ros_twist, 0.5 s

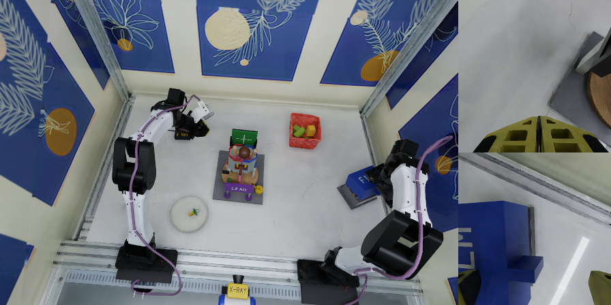R 263 -485 142, 12 -34 -93, -91 -41 4, 80. L 479 148 125, 26 -67 -69, -85 -50 16, 0. Camera -119 40 946, 52 2 -85, 7 -100 2

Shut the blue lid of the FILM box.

right_twist: {linear: {x: -0.047, y: -0.018, z: -0.041}, angular: {x: 0.01, y: 0.02, z: 0.01}}
right_gripper: {position: 0.080}
left_twist: {linear: {x: 0.046, y: 0.094, z: -0.044}, angular: {x: 0.22, y: 0.21, z: 0.67}}
left_gripper: {position: 0.000}
